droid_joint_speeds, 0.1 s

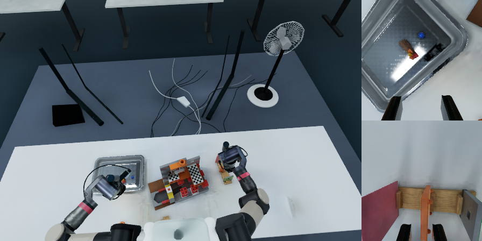R joints -49 -45 13 -82 -38 91 9, 444 -336 115, 16 -11 -98, -97 -17 -14, 23. L joints -16 76 -7 -123 54 71 93, 346 344 169, 35 0 -94, -66 -71 -25, 46. Camera -96 -14 1426, 57 -3 -82, -8 -100 -2

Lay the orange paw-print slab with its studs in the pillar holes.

[0.01, 0.01, -0.22, 0.18, -0.30, 0.04, -0.27, 0.52, 0.00, 0.00, 0.00, 0.00, 0.00, 0.00, 0.00, 0.04]
